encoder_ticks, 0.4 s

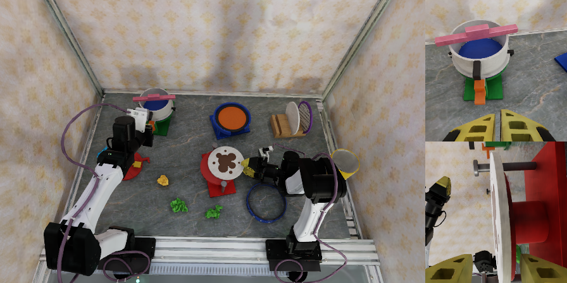R joints 3 112 26 67 -74 72, 301 -123 85, 22 97 -10, -4 -9 -100, 32. L joints -4 71 55 -15 0 2, 394 245 224, 83 -12 -54, -15 -99 0, 0. Camera -108 11 995, 50 -1 -87, 1 -100 2
2077,3328,2344,2808,1208,2868,32,1997,2861,2671,1873,2043,2076,0

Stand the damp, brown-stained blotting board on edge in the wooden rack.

2079,3326,2347,2838,1212,2888,0,1997,2861,2671,1873,2043,2076,0
